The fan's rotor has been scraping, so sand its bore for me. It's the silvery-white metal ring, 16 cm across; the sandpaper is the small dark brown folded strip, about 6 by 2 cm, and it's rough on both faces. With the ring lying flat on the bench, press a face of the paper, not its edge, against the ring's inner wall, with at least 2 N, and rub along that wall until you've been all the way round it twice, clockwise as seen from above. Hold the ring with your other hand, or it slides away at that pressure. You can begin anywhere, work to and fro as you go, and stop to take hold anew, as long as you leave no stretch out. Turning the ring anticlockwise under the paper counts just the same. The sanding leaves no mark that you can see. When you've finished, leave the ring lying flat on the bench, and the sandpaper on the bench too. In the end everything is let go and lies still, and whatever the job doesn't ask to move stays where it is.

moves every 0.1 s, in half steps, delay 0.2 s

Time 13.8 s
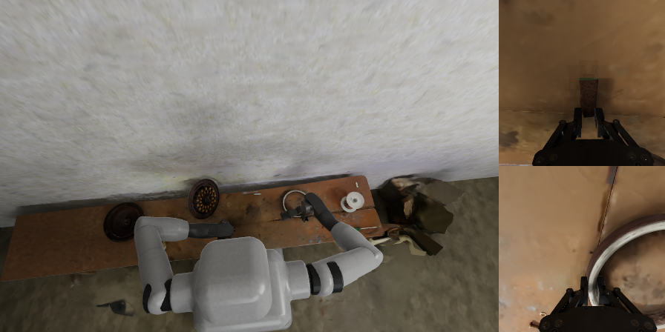C568 R563850314500600500469500595010e598742256 L462847294497599516402500481016e399736279

R437498472 L504512498498488500518
R439498473 L504502498498496500518
R439498473 L502496500500500500515
R439498473 L502494500
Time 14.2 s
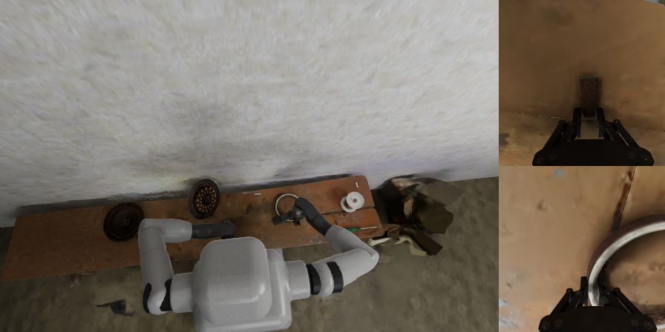C568 R550850307500600500469500595010e596745255 L463850294495599515405500469030e400739278

R437498472 L500472500498516500500
R437498472 L494450500496530500500
R438498470 L488442501496536498500
R438498470 L482446499496538498500
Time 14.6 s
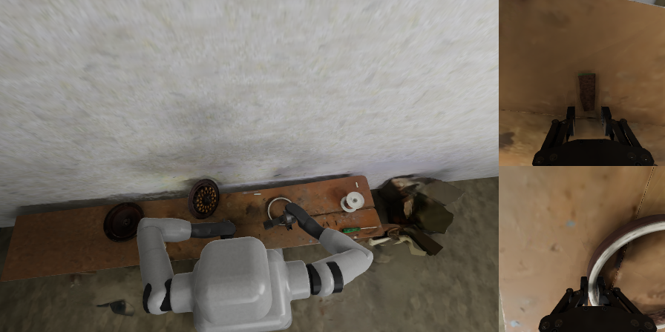C568 R539850302500600500469500595010e592749255 L463845293497599513402500480033e398735279

R438498470 L474450497496538500500
R439498473e477514513 L468454494496538500500e469442510
R439498473e477514517 L460458494496538500500
R437498474 L454462493496536502500
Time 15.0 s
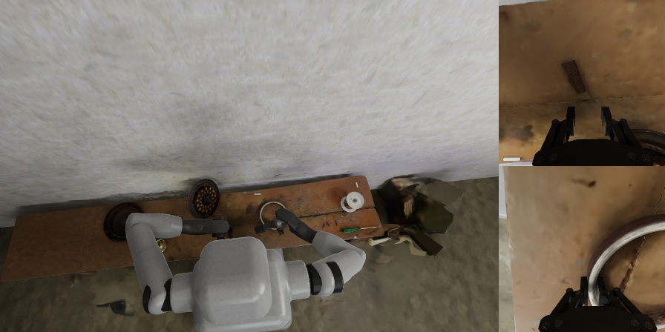C568 R528850296501600500470500595010e587752255 L459835292501600509400501507033e391725280

R435498472 L451466489496536502500
R438498470 L447470487496538502500
R440496471 L439476485496536504500
R438496470 L437478484496536504500
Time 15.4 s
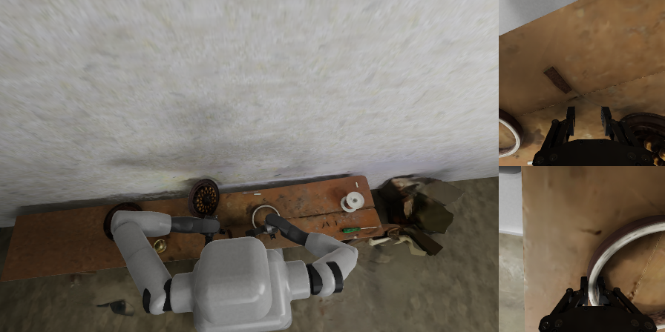C568 R517850290500600500469500595011e582756257 L450828289502600505406501534033e384715279

R447500477e469512516 L435484482496534504500e452476455
R457502484e473508517 L433488482496532504500e451484445
R478500495500500500524 L433492476494530502500
R488498497500500500524 L433494476496530502500
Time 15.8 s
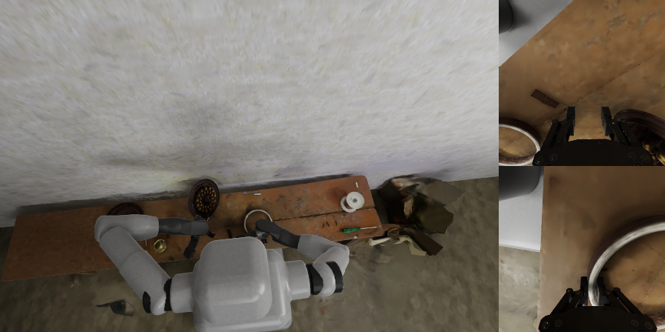C568 R507850285500600500469500595011e577758258 L437825286501600502418499557033e377708273

R498496502500500500520 L457498488498516502500
L486500493e487512477
R500478500 Le491520481
R500460498
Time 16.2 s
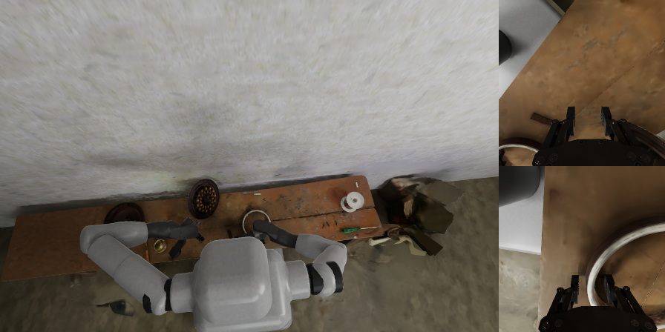C568 R505850285500600500469500595033e576758260 L428824284500600500426500567033e371706266

R496464504502484498500
R492478504502468498500e501480550
R484488505502460496500e491478560
R477490509504460496500
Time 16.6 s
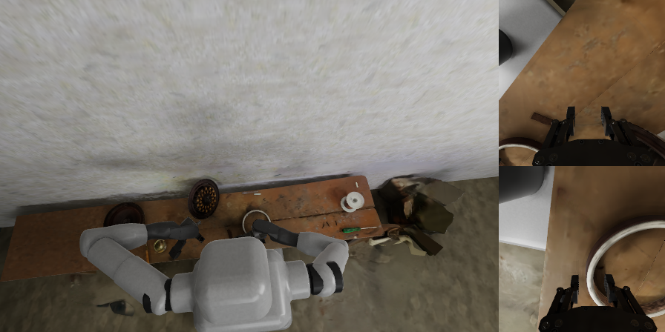C568 R504844285501600500459500591033e576756264 L428824283500600500426500567033e370707264

R467492510504460496500
R464494508502460496500
R457496512502460498500e457482562 Le496508492
R455498514504460498500e452476563 Le496508492
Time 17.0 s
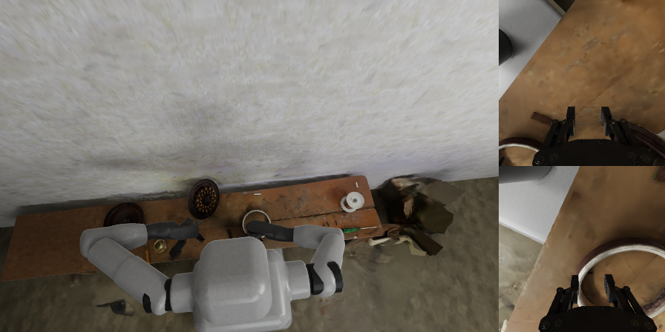C568 R498842286503600502435500576033e571753274 L429824283500600500426500567033e370708264

R453498517506460496500
R449500513504460496500
R447500513504460496500
R447502515504462498500e437476545
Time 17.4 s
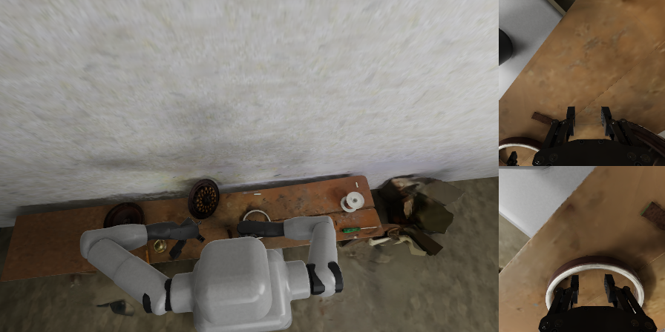C568 R490841288503600505418500557033e563751283 L429824283500600500426500567033e370708263

R447502515504462498500e437470545
R449502521506460498500
R451504515504460498500
R455504512504464498500
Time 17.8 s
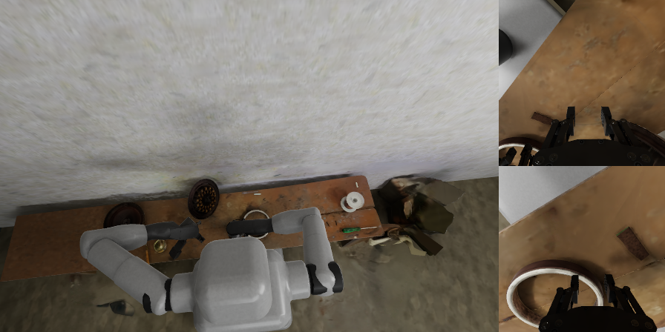C568 R477842291502600509404500528033e550747291 L429824283500600500426500567033e370708263

R471504510504478500500e463480518
R477504509504480500500e469480518
R479504511504476498500
R476502507504476500500
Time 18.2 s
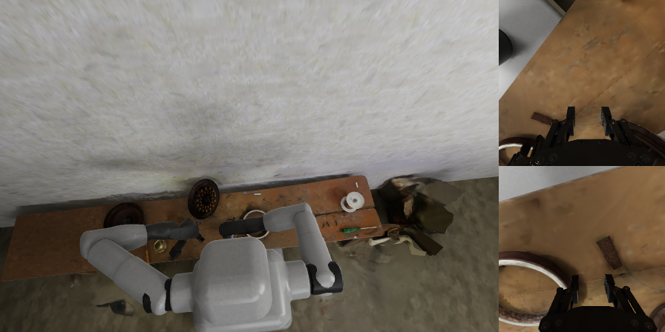C568 R471842293501599511400500509033e542744293 L429824283500600500426500567033e370708263

R486500505502486500500
R490502503502486500500
R488502503502484500500
R488502503502484500500
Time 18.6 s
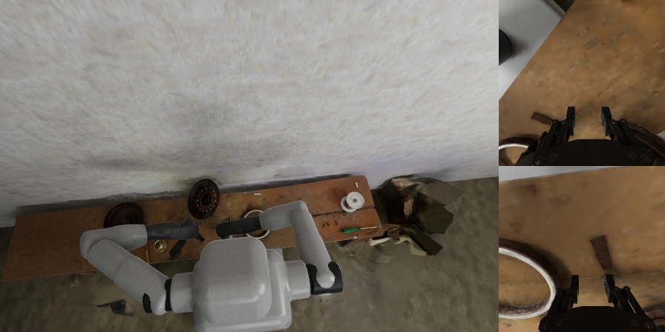C568 R467843293499599513400500495033e538742295 L429824283500600500426500567033e370708263

R490502505502484500500
R492502504502486500500
R492502504502478500500
R490502503504466502500
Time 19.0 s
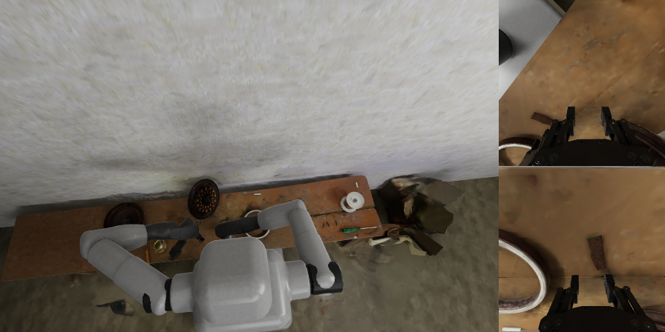C568 R465843294498599514401500484033e536741296 L429824283500600500426500567033e370708263

R494502504504478500500
R498502500500494500500
hold
hold
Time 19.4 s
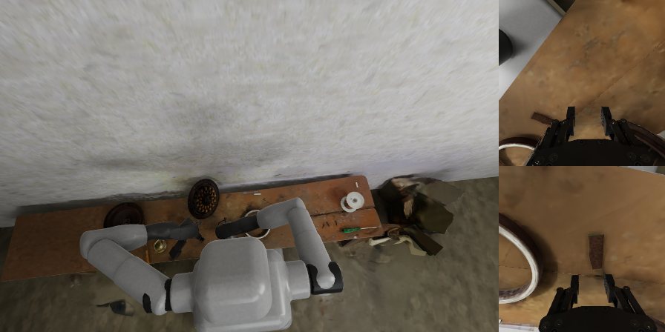C568 R464843294495599515405500469033e535740297 L429824283500600500426500567033e370708263

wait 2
R498504500
R496506500
R496508498
R494510496
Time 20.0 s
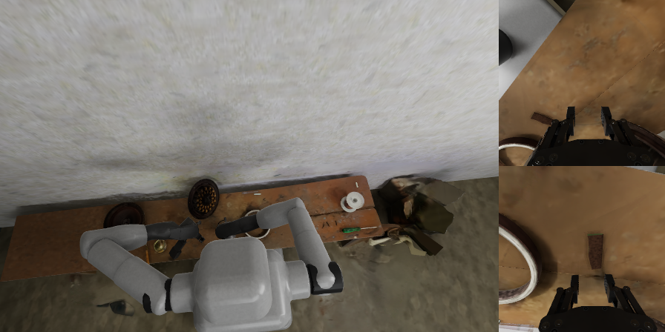C568 R463844295495599515405500470033e535740296 L429824283500600500426500567033e370708263

R496508496
R496508496e501516486
R494510498e501520484
R494512496
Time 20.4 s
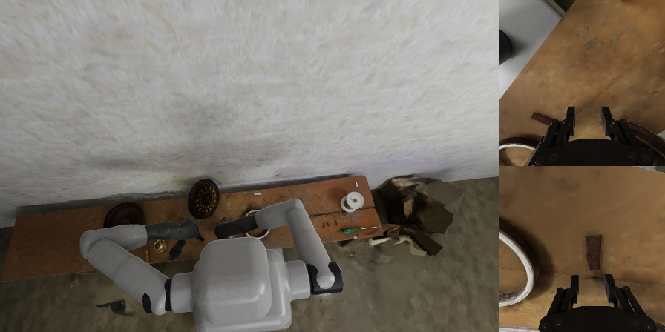C568 R462845295495599515405500469033e534741295 L429824283500600500426500567033e370708263

R496510498
R494508498
R496508498
R498510498
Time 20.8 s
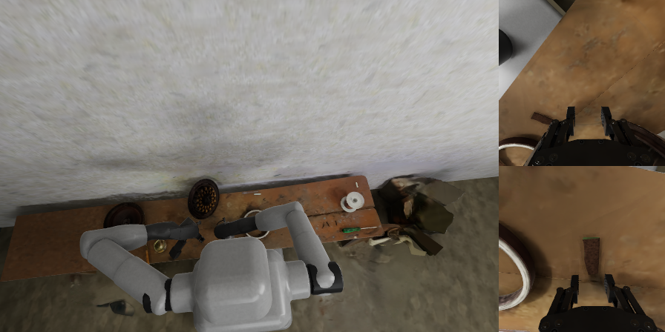C568 R462847295495599515405500470033e534743294 L429824283500600500426500567033e370708263

R498512496
R500510496e505516486
R500508496e505518484
R500508496
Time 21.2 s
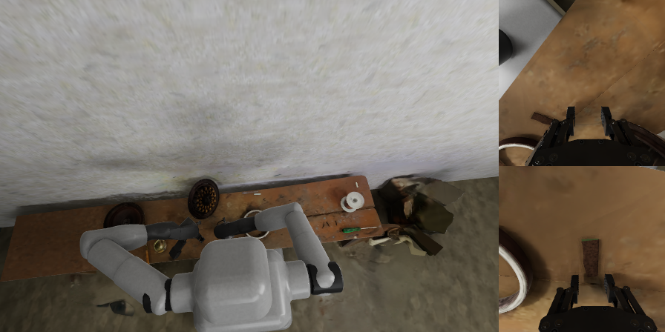C568 R461849295495599515405500469033e533744293 L429824283500600500426500567033e370708263

R500508498
R500506498
R498506496
R498506496
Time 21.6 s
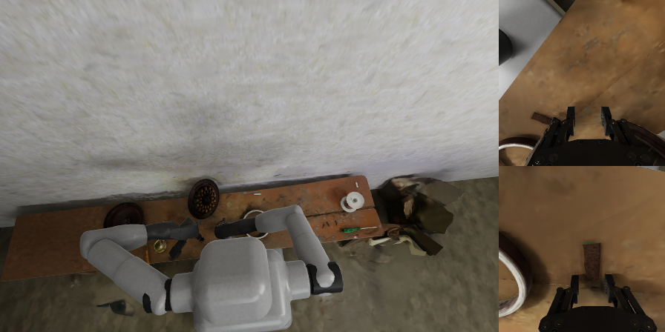C568 R462850295495599515405500470033e534746291 L429824283500600500426500567033e370708263

R498506496
R498506496e503514486
R498506496e505516484
R500508494
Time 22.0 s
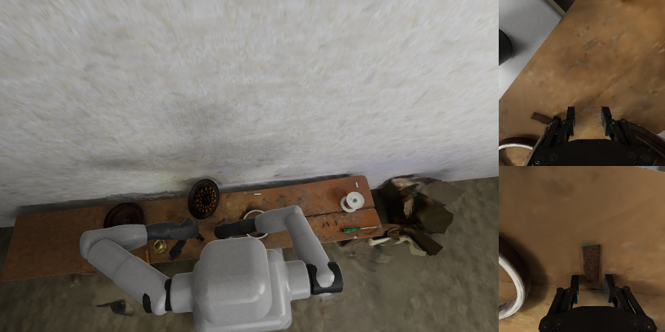C568 R461851295495599515405500469033e534747290 L429824283500600500426500567033e370708263

R502508498
R500500500
hold
R500498500
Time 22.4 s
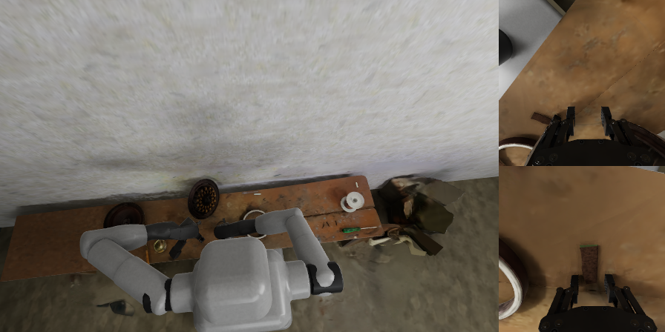C568 R461851295495599515405500470033e534748289 L429824283500600500426500567033e370708263

hold
R500502498500500500491
R500504500500500500491
R500506500500500500490
R500506498500500500495
R500504496500500500491
R500502496500500500493
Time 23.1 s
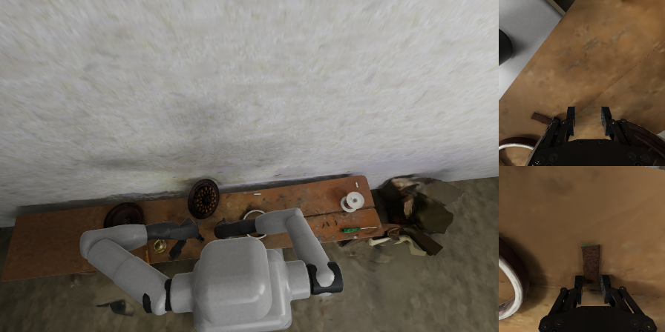C568 R461852295495599515405500470022e534748289 L429824283500600500426500567033e370708263

R500502494500500500480
R500502496500498500483e504508492
R500502496500498500484e504508492
R500502496498502500484
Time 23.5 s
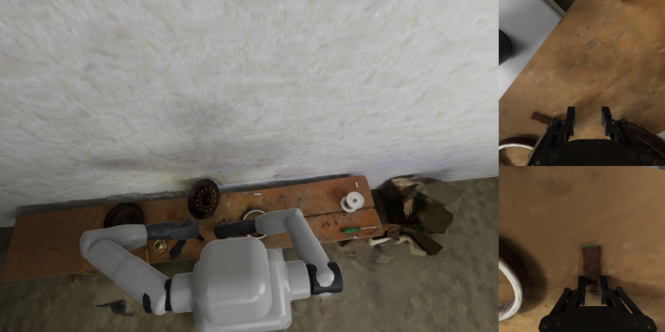C568 R461852295495599515405500469016e534748289 L429824283500600500426500567033e370708263

R500500496498502500484
R500492496
R500484496
R500460500
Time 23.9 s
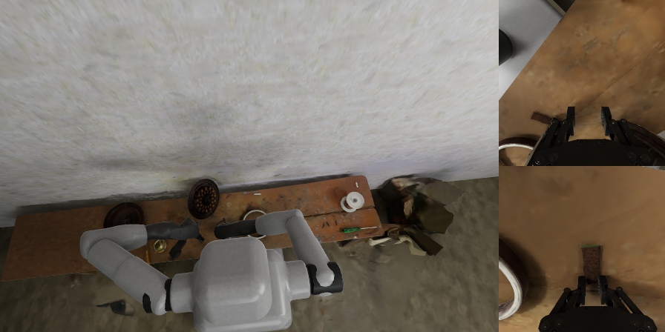C568 R461852295495599514405500470016e535749288 L429824283500600500426500567033e370708263

R498438506
R496454506
R496480506
R502496504
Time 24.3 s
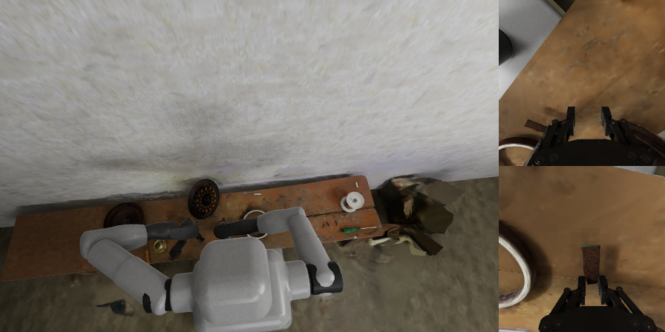C568 R461843294495599514405500470016e537747290 L429824283500600500426500567033e370708263

R500498504
R500498504
R500498504
R500498504
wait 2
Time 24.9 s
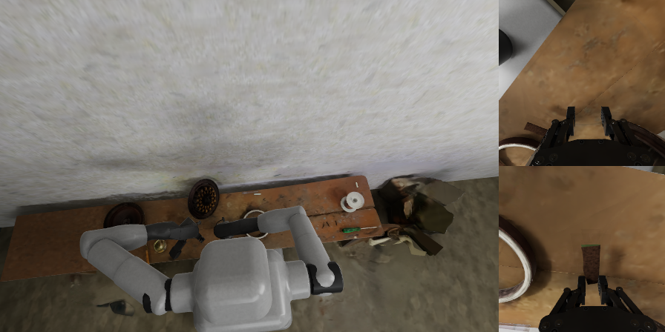C568 R461843294495599514405500470016e537746291 L429824283500600500426500567033e371709264

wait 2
R504492500500484500490 L525500513500506500500
R506486500500468500490 L552500529502512498500
R506490502500474500490 L547500525502510498500
R514492505500474500490 L545502523500510498500
R522490505500466500490 L557504527500514498500
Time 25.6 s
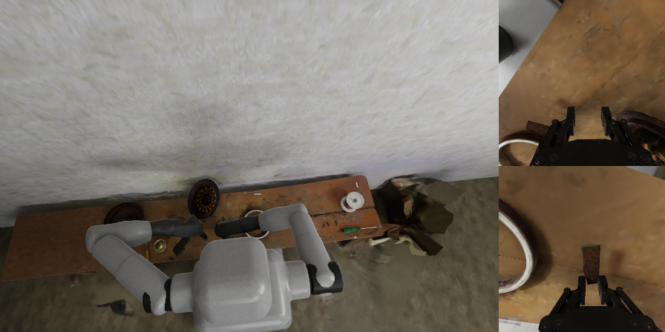C568 R462841295494599513410500457016e539744293 L435824287501600501429500571033e374710269

R518492505500476498490 L547500523502510498500
R522492505500476498490 L545502521500510498500
R530490504498466500490 L555504527500512498500
R528494508500476500490 L547502523502510498500
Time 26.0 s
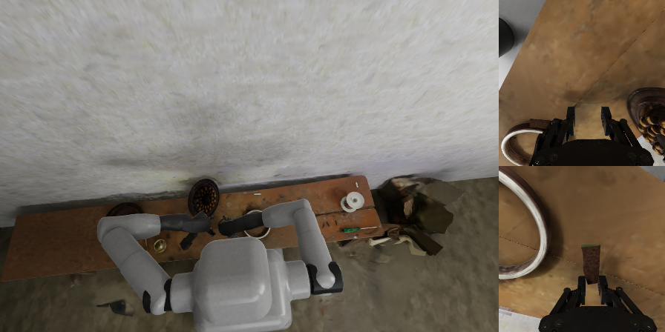C568 R465839295491599511419500441016e543740297 L443825292501600501435500576033e380712276

R532494510500476500490 L547504521500510498500
R538494506498466500490 L557506525500514500500
R536496510500476498490e530488506 L547502523502510498500
R536496508500476498490e532488504 L547504521500510498500
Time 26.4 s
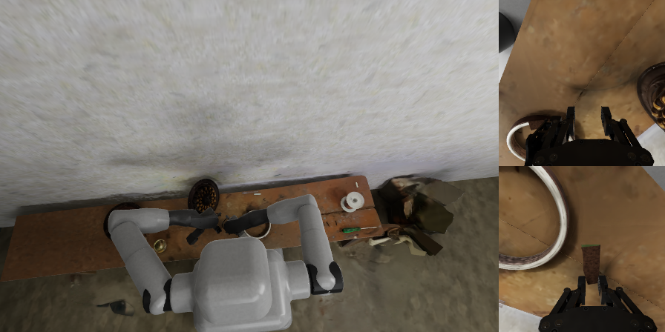C568 R472838298489599508434499425016e548736300 L454826297502600502441500581033e388714282

R544496504498466498490 L555508527500514498500e554498537
R538498508500476498490 L547504523502512498500e546492533
R539498510500476498490 L543506526502510498500
R548500507500466500490 L552510531502514498500
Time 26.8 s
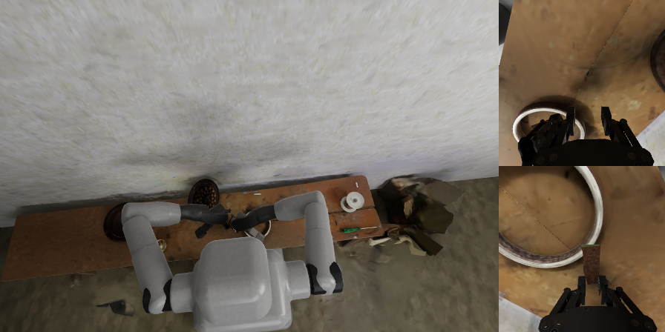C568 R479837300489599507448500415016e554731302 L463826301504600502448500585033e397715288

R543502510500476498490 L543506524502512498500
R544502506498476496490 L545506521500512498500
R548500509500466498490 L555512527500514498500e563494526
R543502510500476496490 L545508521502510498500e553490521
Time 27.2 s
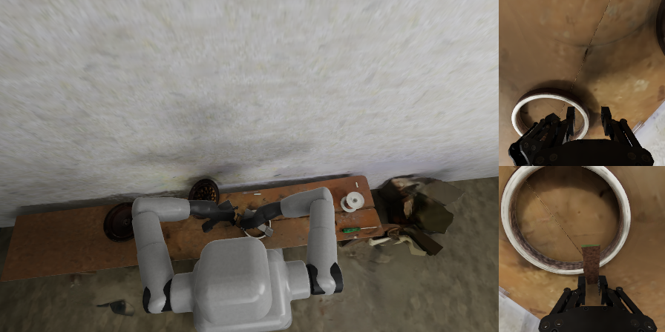C568 R486837301488599504465499406016e559726304 L471828306505600502455500589033e405715292

R542504508500476496490 L541508524504512500500
R548504509500466498490e520472505 L550514529502518500500
R542504508500478498490e520480501 L543510522500514498500
R538506506498478498490 L539514522500514498500
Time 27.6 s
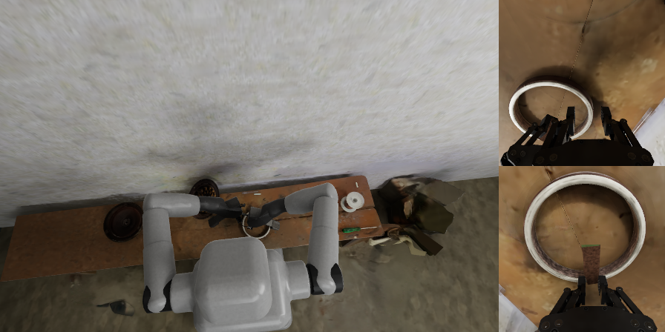C568 R495837304488599502486500401016e561720306 L482830312507600503464500593033e416715296

R540508506498466498490 L551518527500518498500
R538506508500476496490 L545512521502514498500
R534508508502478498490e516496497 L539516518502514498500
R530508504500472500490e518500495 L539522518500518498500
